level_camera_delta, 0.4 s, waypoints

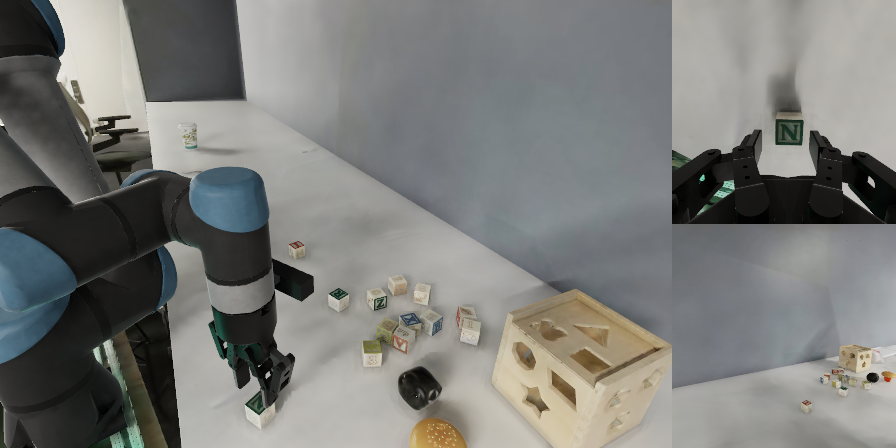R -113 432 367, -1 100 1, 81 1 -59, 44. Camera 495, 0 45 89, 100 0 0

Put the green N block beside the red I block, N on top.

R503537498499501499499
